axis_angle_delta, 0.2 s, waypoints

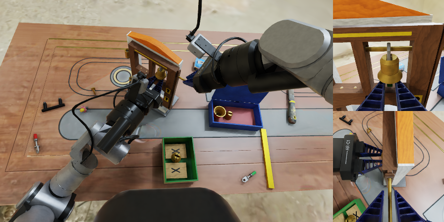R 464 -126 271, 38 53 -76, 82 -58 1, 19. L 516 -49 206, 82 -57 -3, -57 -82 -1, 18. Camera 141 -7 723, 43 -10 -90, -5 -99 9

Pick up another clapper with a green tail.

right position: -0.1 -0.2 0.0; rotation: -0.30 0.58 -0.76 0.1; gripper: 2.1
left position: -0.1 0.1 -0.2; rotation: 0.79 0.57 0.23 0.2; gripper: 2.4
